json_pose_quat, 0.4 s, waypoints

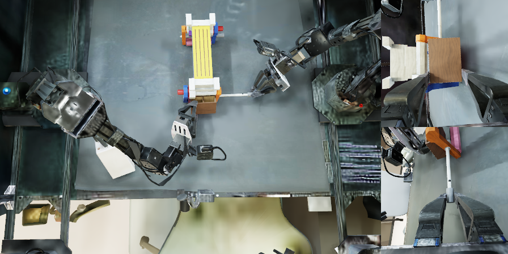R 2 -169 52, -48 75 -46, 71 2 -70, 13. L -54 20 61, 82 -46 -34, -38 -1 -92, 57. Camera -291 28 1039, 18 1 -98, -1 -100 -1
{"right": {"position": [0.002, -0.169, 0.052], "rotation": [0.517, -0.698, -0.495, -0.024], "gripper": 0.013}, "left": {"position": [-0.054, 0.020, 0.061], "rotation": [0.241, -0.479, 0.662, -0.524], "gripper": 0.057}}

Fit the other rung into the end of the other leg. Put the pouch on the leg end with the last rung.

{"right": {"position": [0.003, -0.158, 0.053], "rotation": [0.514, -0.698, -0.498, -0.019], "gripper": 0.000}, "left": {"rotation": [0.240, -0.480, 0.662, -0.523], "gripper": 0.016}}
